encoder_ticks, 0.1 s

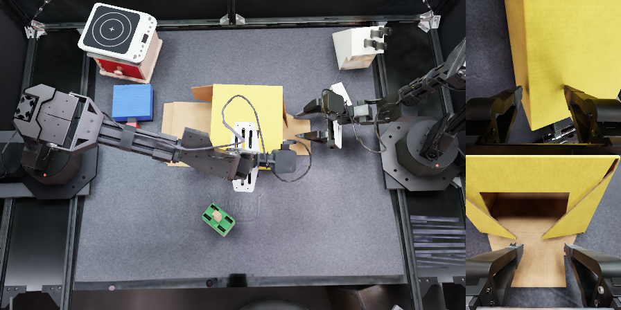R joints -32 4 75 -32 -53 6, 84 -167 40, 5 86 -51, 100 -5 0, 53. L joints -13 25 -10 28 69 -16, -10 -32 125, 39 -23 -89, 91 -3 40, 54. Camera -285 9 1010, 29 0 -96, -2 -100 -1
1688,2091,2902,1686,1447,2111,53,1902,2332,1933,2362,2830,1865,54

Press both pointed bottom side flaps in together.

1791,2101,2915,1800,1431,2081,54,1893,2353,1934,2345,2827,1864,54
